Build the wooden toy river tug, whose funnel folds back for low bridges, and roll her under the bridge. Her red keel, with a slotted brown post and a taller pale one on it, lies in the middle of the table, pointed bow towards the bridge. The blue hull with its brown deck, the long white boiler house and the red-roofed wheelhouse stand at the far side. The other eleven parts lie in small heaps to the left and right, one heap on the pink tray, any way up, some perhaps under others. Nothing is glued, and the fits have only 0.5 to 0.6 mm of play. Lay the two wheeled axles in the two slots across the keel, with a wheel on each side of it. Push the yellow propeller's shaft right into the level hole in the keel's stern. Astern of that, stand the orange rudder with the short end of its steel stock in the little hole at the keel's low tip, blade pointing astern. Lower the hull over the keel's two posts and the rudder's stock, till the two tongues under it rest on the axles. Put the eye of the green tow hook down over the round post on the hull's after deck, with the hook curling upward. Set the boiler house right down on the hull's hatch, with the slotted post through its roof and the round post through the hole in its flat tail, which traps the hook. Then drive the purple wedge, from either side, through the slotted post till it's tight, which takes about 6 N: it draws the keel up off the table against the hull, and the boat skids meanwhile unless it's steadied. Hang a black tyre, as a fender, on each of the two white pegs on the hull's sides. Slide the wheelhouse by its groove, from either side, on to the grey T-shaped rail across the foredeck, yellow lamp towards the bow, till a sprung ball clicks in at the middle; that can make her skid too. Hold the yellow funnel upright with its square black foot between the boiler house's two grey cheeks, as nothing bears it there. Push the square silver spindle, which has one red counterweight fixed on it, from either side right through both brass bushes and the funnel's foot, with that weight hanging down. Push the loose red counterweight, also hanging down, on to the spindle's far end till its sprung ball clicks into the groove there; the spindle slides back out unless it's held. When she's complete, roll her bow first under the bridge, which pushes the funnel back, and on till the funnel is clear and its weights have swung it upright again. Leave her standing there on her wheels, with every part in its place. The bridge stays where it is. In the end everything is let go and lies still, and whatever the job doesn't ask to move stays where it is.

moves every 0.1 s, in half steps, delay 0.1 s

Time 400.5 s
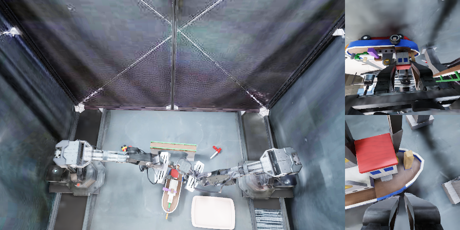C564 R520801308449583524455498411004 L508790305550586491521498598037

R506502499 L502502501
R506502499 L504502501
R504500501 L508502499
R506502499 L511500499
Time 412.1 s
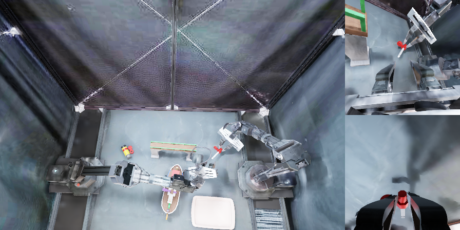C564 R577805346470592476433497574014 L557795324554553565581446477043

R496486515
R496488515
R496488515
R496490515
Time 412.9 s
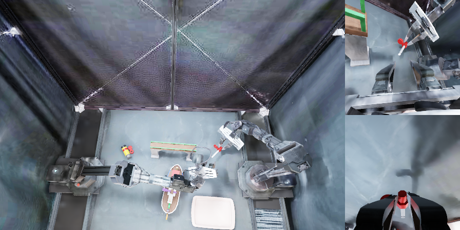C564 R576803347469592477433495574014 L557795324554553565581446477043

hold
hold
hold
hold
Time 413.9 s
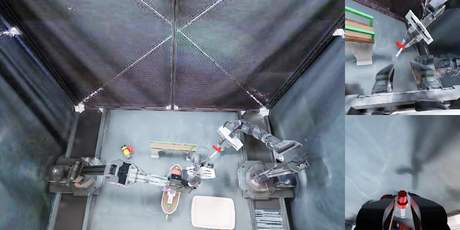C564 R573802345466590473436499577014 L554787322555553564580445476043

R471500456477506502490 L471430463498508496500
R471498453477506502490 L470432460498508496500
R469498452476506501490 L470434455498510496500
R471496453477506502490 L468440454498510499500
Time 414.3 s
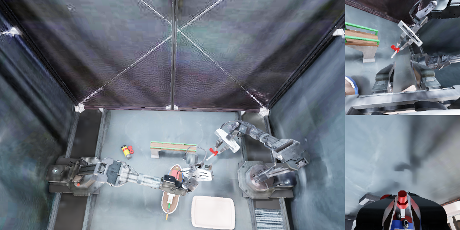C564 R568801340463586465440506580014 L549775316559552562578443473043

R471494453475508503490 L463450447497510503500
R469490452475508503490 L457460442497512510500
R474492453476508501490 L456470444496512512500
R470488448475506503490 L453484441496512517500
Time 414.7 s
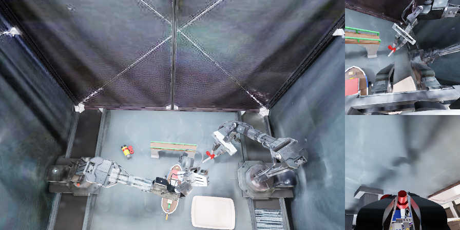C564 R563800335459581458444514582014 L543766309562553558577444469043

R468484444472508503490 L447498439496514525500
R476488450475506503490 L456508449495512522500
R475486449473506501490 L453516447496512525500
R473482445469508500490 L450524444495514529500
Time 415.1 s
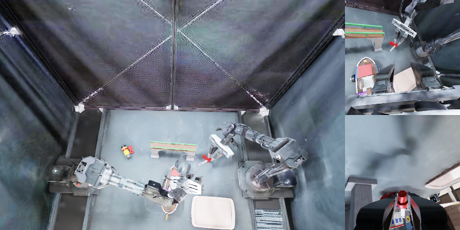C564 R557796328454573450448524582014 L534763299559562551581454463043

R479486452476506501490 L461520456495512522500
R479482450474506500490 L461524450496514525500
R476476444469508500490 L453534447495518532500
R472472436464506500490 L447540442494520536500
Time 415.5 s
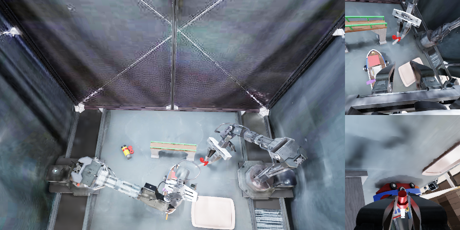C564 R552792322450565443452534581014 L527766291553572545583466456043

R472470436463506501490 L448542437494520536500
R475472439463506498490 L448546440494520536500
R479472440461508497490 L450548444491520537500
R484474441463506495490 L456554446491520537500
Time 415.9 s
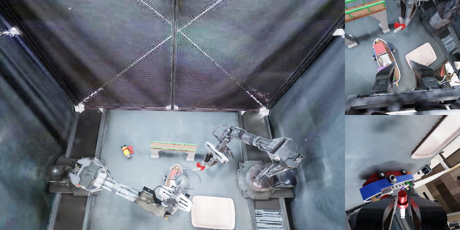C564 R547787313446553435456548576014 L517771282541584536582483446043

R484476443463506495490 L462562449493520538500
R487480446462506493490 L488578457495514532500
R489484447461504491490 L513590464494508526500
R496490461472502493490 L516570477497504516500
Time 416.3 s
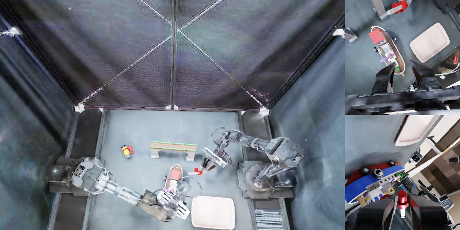C564 R543782306444540428460563566014 L513779275528591529577496437043

R499494466475502493490 L532560495498498509500
R499494466473502491490 L550562505497492503500
R499496466473502491490 L554566513499490502500
R499498463470502489490 L536548513499492502500
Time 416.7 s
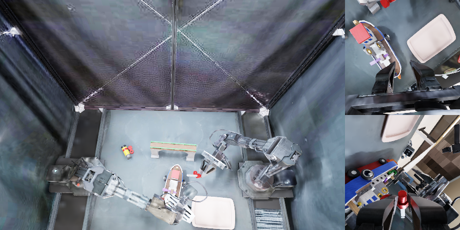C564 R541780301443532424463572559014 L518788272525593528577499436043

R499498460467504486490 L517528511499494502500
R499500460464504484490 L507520503
R499502460464504484490 L506518502
R499506466464504484490 L506520502
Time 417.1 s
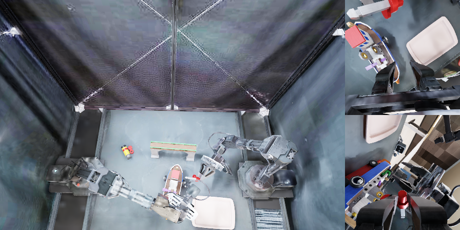C564 R540780297443523421469583547014 L521790274524593528578499437043

R499510466464502481490 L506520502
R500514469465504480490 L503514503
R501514470465504480490 L503508503
R503518471466504478490 L502504501
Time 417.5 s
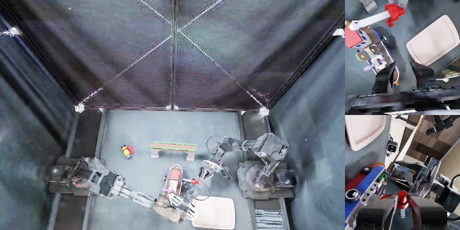C564 R538781293442514420478592532014 L521792274523593528578499438043

R501524473468502476490
R500528474468502476490
R502530476466504475490
R503528477470504476490
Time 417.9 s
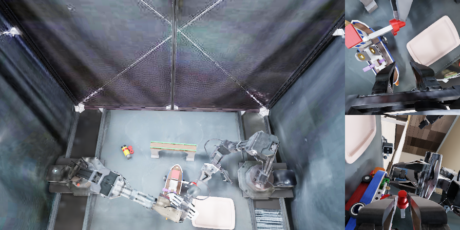C564 R537784291441508420488598519014 L521793274523593528579499438043

R504526480475504480490
R505522481478502482490
R508512483484500487490
R504506485488500490490
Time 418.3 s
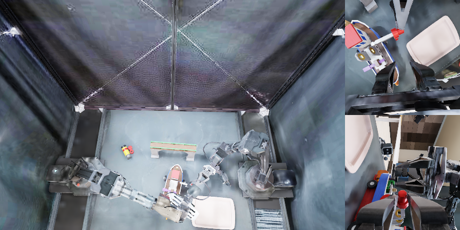C564 R535789289439504421499600506014 L521793274523593528579499438043

R500504487491498492490
R496504489491498492490
R492502491492498494490
R495500491494498495490
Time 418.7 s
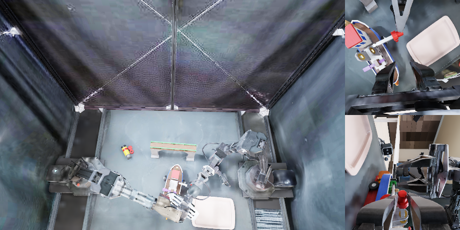C564 R534790289439503421502600502014 L521793274523593528579499438043

R500500490495498496490
R505500491
R505500491
R505500491
R506500489
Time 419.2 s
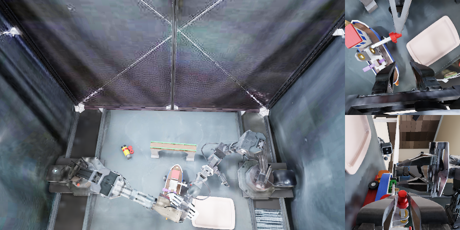C564 R533790289439503421503600502014 L521793274523593528579499438043

R506500492
R505500494
R504498495
R504500495
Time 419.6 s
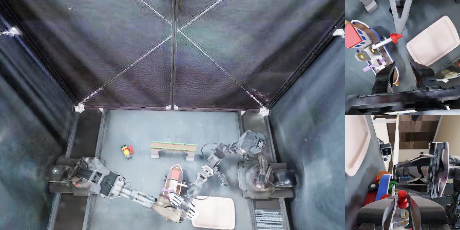C564 R533790288439503421504600501014 L521793274523593528579499438043

R505500497
hold
hold
hold
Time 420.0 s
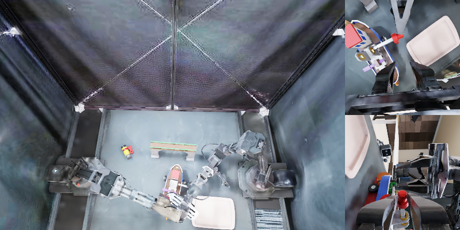C564 R534790288440502420504600500014 L521793274523593528579499438043

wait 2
R502498501500496503490
R502498501499492504490
R500500503499494504490
R495498506
R494500508
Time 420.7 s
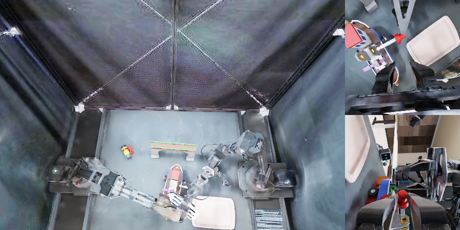C564 R535790287443501418504600499014 L521793274523593528579499438043

R492498509
R490500510
R487500507
R488500506
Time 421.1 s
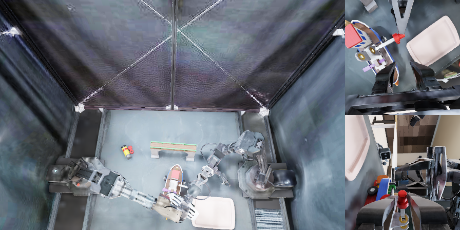C564 R534790287443501418503600499014 L521793274523593528579499438043

R486498504
R486500504
R485500503
R489502501
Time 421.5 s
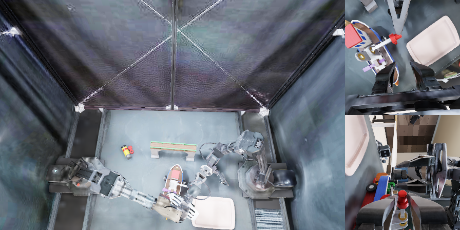C564 R532790288442500418502600499014 L521793274523593528579499438043

R494502498
R497502497
R497500497
R497500497
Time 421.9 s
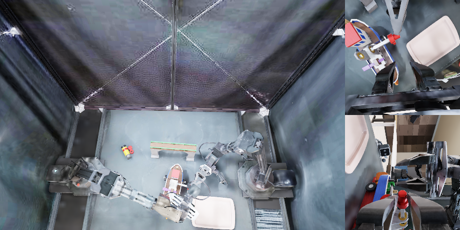C564 R532790289442500419502600499014 L521793274523593528579499438043

R497500497
R497500497
hold
hold
hold
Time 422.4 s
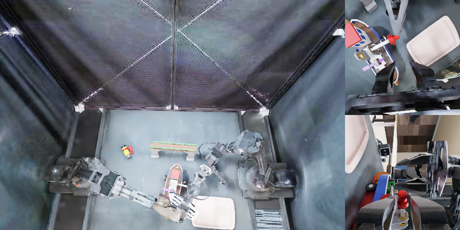C564 R531790289442501419502600499014 L521793274523593528579499438043

hold
R507500498
R511500496
R511500496
R511500496
R510500498
R508500496
R508500496
R508500499
R506500499
R504498501
hold
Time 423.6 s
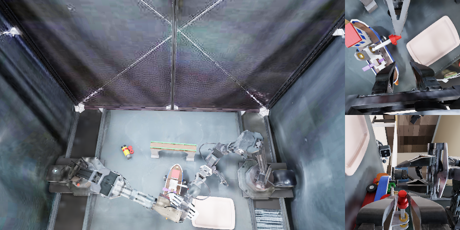C564 R532790288442501418502600499014 L521793274523593528579499438043

hold
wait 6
L516470503496500492500
L533436506490498484500
L546408516486496476500
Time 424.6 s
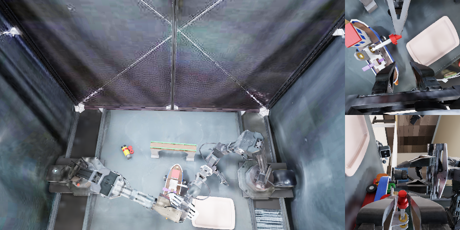C564 R533790288442501418502600499014 L522792274524593527579498439043

L552384531484494472500
L547378551483492471500
L538380564481492472500
L524392581482492478508
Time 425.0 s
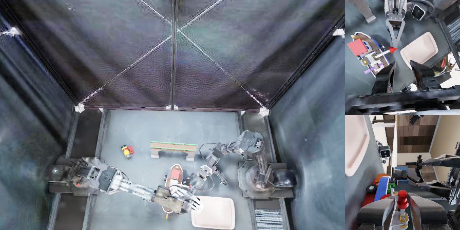C564 R533790288442501418502600499014 L529778279534592520580483443043

L514400591484490479508
L504418591487490484505
L493434582489492488500
L490448569490494490500
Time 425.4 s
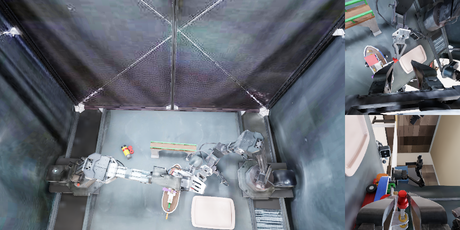C564 R533790288442501418502600499014 L531765294542590515581470450050

L484454567492494491500
L479456570492494491500
L476460568493494492500
L472462573491492492500
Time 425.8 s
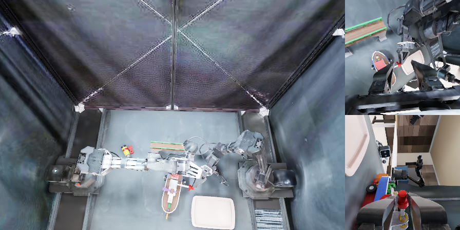C564 R533790288442501418502600499014 L529760305544589512582465455051

L468466572492492494500
L469468567493492492500
L464472566493492492500
L460474565492492494500
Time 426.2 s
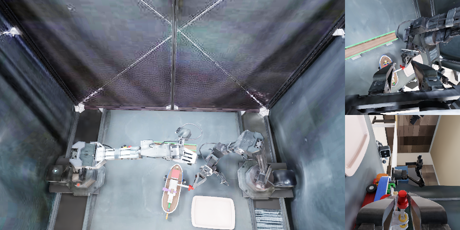C564 R533790288442501418502600499014 L523755319546588511584461462051

L461476564492492494500
L456482564492490494500
L451484563493490492500
L453486558495490493500
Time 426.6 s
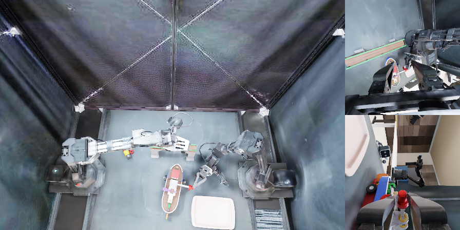C564 R533790288442501418502600499014 L516753330547588510585457470051

L449488559495488493500
L446490557492490494500
L448490555492490494500
L444496553492488494500
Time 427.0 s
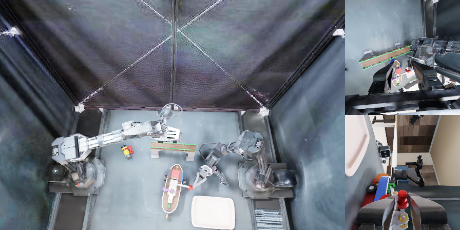C564 R533790288442501418502600499014 L507752340549587510586454478051

L440500549492486494500
L444504544494488495500
L441506545494488495500
L436508544495486493500
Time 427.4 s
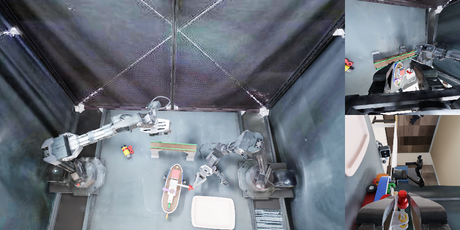C564 R533790288442501418502600499014 L496753349550586510586451488051

L439510541495486493500
L437514537494486495500
L434520531493486497500
L436522528493486497500
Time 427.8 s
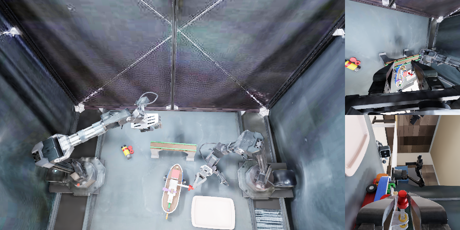C564 R533790288442501418502600499014 L485755356552585511586448498051

L436524525492484494500
L431530524492484494500
L436530522494484495500
L436536515493484497500
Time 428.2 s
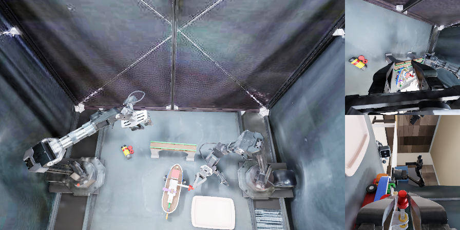C564 R533790288442501418502600499014 L473759361553584513584446509051

L436544510490484500500
L441544506490484500500
L439548502490484500500
L441554496488484498500
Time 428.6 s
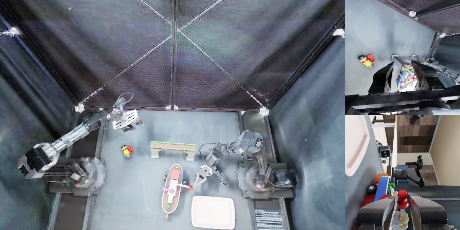C564 R533790288442501418502600499014 L461765362552584514582446520051

L444552496490486500500
L448558488487486503500
L451564481485488503500
L458562479485490503500
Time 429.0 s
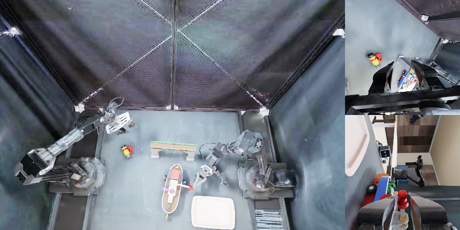C564 R533790288442501418502600499014 L451774361550585514580448531051

L459566474485490506500
L460568470484492507500
L464564468482492506500
L468566464481496508500
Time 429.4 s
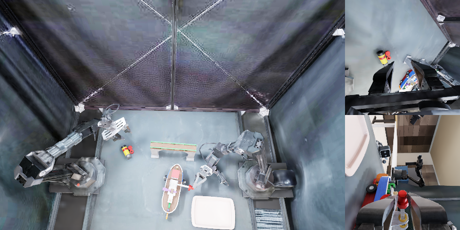C564 R533790288442501418502600499014 L443784356547588509579454540051

L472566462480498509500
L477564461480500512500
L483550471484500510500
L486542473487500507500
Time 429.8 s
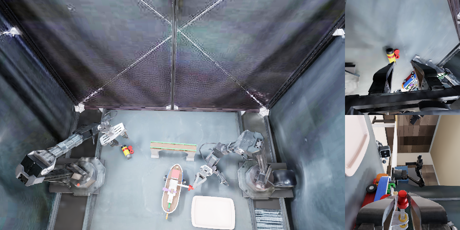C564 R533790288442501418502600499014 L439793351542591501581462545051

L487538474487500507500
L487538474487500507500
L490532477488500506500
L491528480489500504500
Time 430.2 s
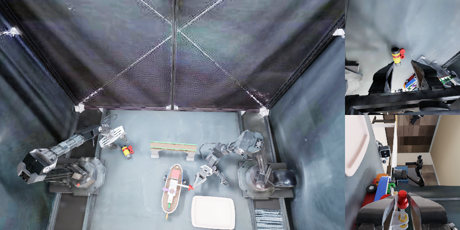C564 R533790288442501418502600499014 L437798347539592497582467547051

L492526481491502505500
L491526482491500505500
L491524482491500505500
L492524481491500505500
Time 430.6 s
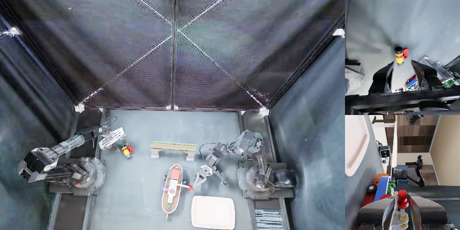C564 R533790288442501418502600499014 L436800345538592494582470548051

L494520485492500504500
L496516489493500502500
L498514490493500502500
L499512492
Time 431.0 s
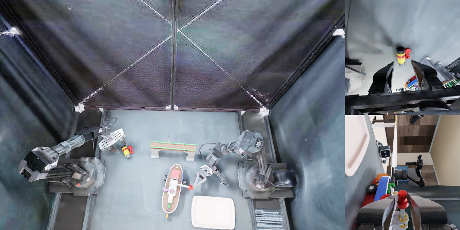C564 R533790288442501418502600499014 L435802344537593492582471549051

L498512493
L498512493
L498508493
L498506496
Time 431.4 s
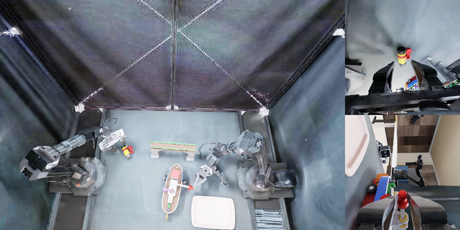C564 R533790288442501418502600499014 L435803344536593491583472549051

L500504497
hold
hold
hold
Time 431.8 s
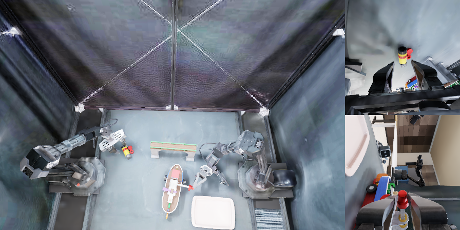C564 R533790288442501418502600499014 L435803343536593490583473549051

hold
L506512499
L511526496501502498500
L515534494
L518536491
L515528491
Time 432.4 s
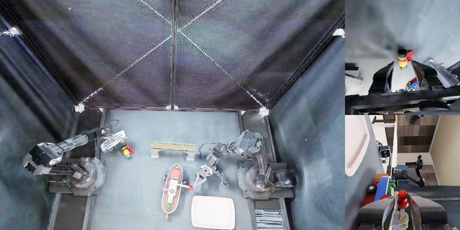C564 R533790288442501418502600499014 L436808343537593490583472549051

L511522493
L504512495
L503506497
L501502496
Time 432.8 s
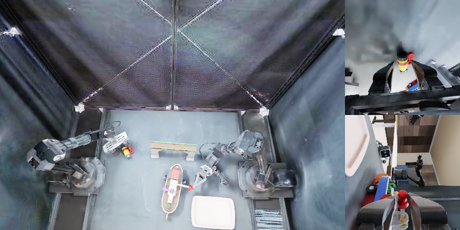C564 R533790288442501418502600499014 L438811343537592490583472549051

L503500497
L501500496
L501500496
L501500496501502498460
L501498498503500500460
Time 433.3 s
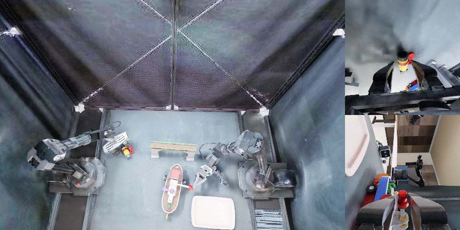C564 R533790288442501418502600499014 L438811343537593490583473549051

L502498501503500500463
L502498501500500500471
L500498500500500500471
L500498500500498500471
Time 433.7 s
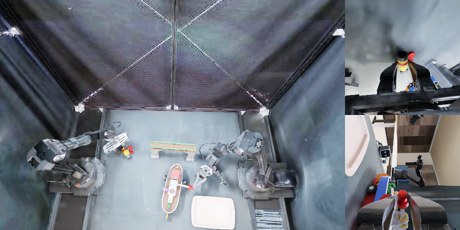C564 R533790288442501418502600499014 L438812342537593490583472549029

L500478503
L500460503
L502446504
L505440507
L504460508
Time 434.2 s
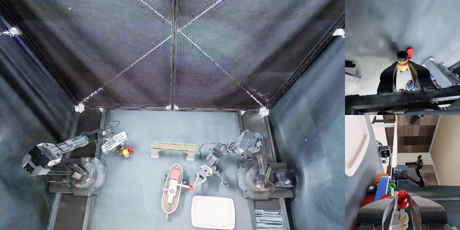C564 R533790288442501418502600499014 L437805341536593490583473549029

L505480507
L503492505
L505494507
L505494507
